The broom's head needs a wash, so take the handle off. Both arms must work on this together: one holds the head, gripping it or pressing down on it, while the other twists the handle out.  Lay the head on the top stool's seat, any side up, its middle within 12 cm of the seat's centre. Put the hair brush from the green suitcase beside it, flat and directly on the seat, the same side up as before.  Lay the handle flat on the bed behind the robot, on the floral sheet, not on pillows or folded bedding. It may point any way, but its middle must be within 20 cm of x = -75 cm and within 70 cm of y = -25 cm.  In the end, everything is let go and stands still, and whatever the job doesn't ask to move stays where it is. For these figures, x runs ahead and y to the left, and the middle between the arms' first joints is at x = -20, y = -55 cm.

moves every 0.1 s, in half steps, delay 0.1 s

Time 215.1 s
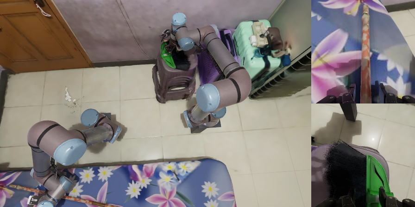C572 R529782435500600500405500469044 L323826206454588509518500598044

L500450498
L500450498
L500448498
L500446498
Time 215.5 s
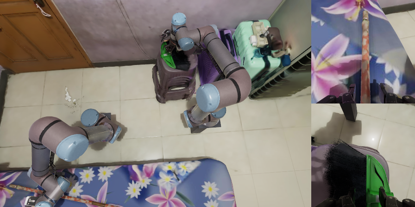C572 R529782435500600500405500469044 L323821206454588509518500598044

L500446498
L500446498
L500450498
L500462498
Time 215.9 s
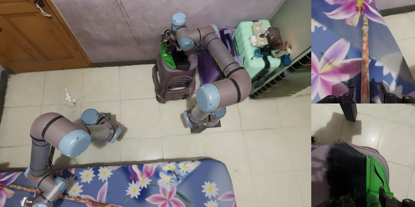C572 R529782435500600500405500469044 L323814206454588509518500598044

L500472498
L500482498
L500488498
L500492498
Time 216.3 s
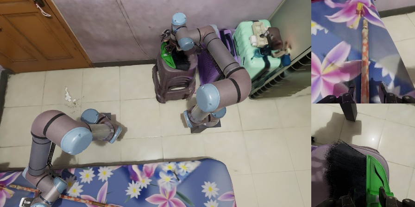C572 R529782435500600500405500469044 L323812206454588509518500598044

L500494498
L500496498
L500496498
hold
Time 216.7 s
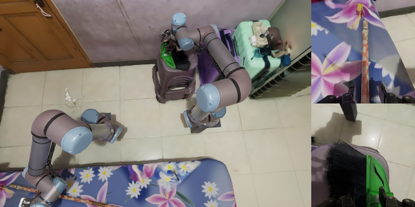C572 R529782435500600500405500469044 L323811206454588509518500598044

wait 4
R509500507500504500500
R529498525502510500500
R562498552506520499500
R606496583508534501500
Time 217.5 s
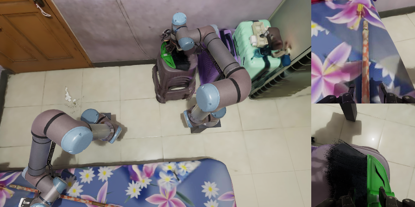C572 R531782436500600500404500471044 L323811205454588509518500598044

R655494612512548501500
R706494633516560498500
R675494608514550498500
R715494611516558498500
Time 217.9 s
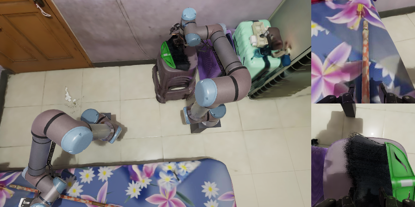C572 R549782450501600505400501491044 L323811205454588509518500598044

R757492609518568496500
R715494585514556496500
R766492580517566494500
R701492553512550497500
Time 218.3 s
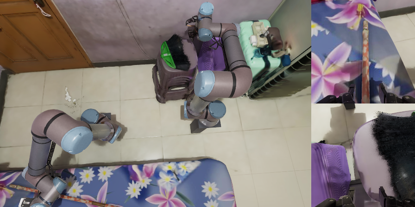C572 R576781461504599511401502515044 L323811205454588509518500598044

R759488546515562494500
R698492529511548495500
R762488520515562492500
R704492510511548495500
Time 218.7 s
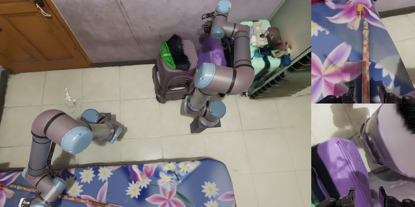C572 R603779467509598515407503538044 L323811205454588509518500598044

R765488491515560492500
R706490488511546495500
R762488463513560491500
R701492466509546493500
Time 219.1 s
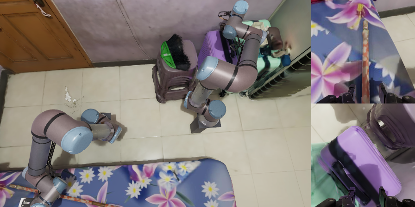C572 R631778466516597518418503557044 L323811205454588509518500598044

R751488438511558491500
R784486409513568489500
R733488418511556491500
R752484392513562489500
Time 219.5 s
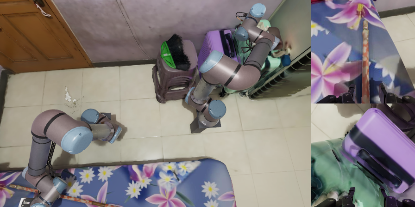C572 R661776459524595518435502576044 L323811205454588509518500598044

R750484374511562487500
R694488394509548489500
R690488383509548489500
R672488381507546491500
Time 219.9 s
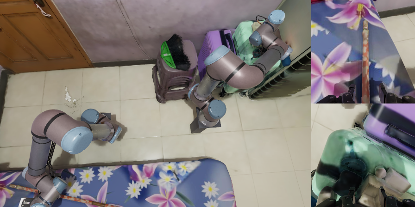C572 R688774446533593516454501589044 L323811205454588509518500598044

R652490385507542491500
R620494404505534493500
R581496433504522496500
R548498459502514498500
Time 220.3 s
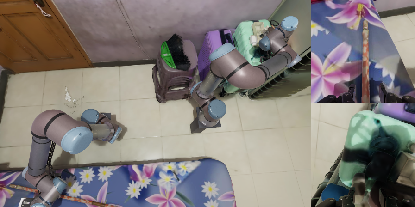C572 R705773434538592513468500595044 L323811205454588509518500598044

R526502477500508498500
R513502489
R508502495
R504502498
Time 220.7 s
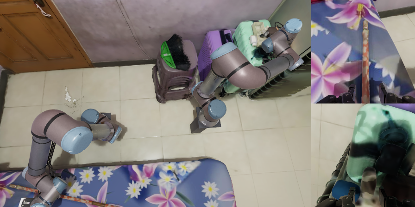C572 R708773431539591512471500596044 L323811205454588509518500598044

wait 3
R506512503
R511520509
R515530512500502502500
R518536516
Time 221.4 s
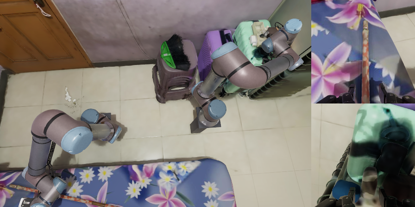C572 R709774431539591511472500596044 L323811205454588509518500598044

R520538518
R516530516
R511532513
R509534511
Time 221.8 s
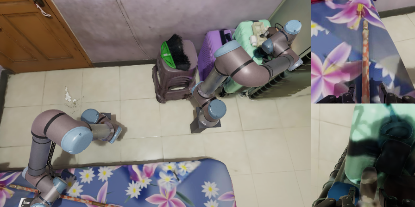C572 R711779433539592511473500596044 L323811205454588509518500598044

R505532508
R503534506
R500534504
R498530502
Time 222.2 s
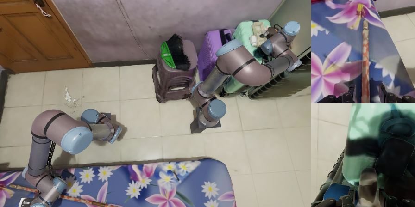C572 R712782434539592511473500596044 L323811205454588509518500598044

R498528502
R496526500
R496526500
R496524500
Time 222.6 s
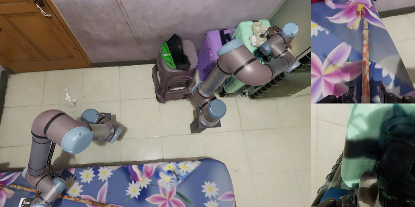C572 R712786434539592511473500596044 L323811205454588509518500598044

R498524500
R498524502
R498524502
R498520502500502500460
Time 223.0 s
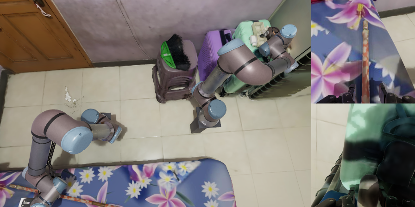C572 R712788434539592511473500596044 L323811205454588509518500598044

R498514500500502500460
R496508500500500500460
R496504500
R496504500500500500468
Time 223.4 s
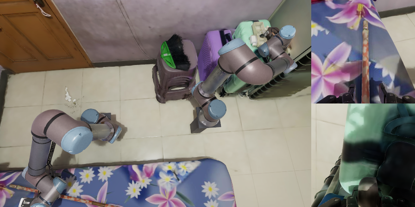C572 R712790434539591511474500596032 L323811205454588509518500598044

R496504500500500500468
R496504500500500500468
R496504500
R496504500
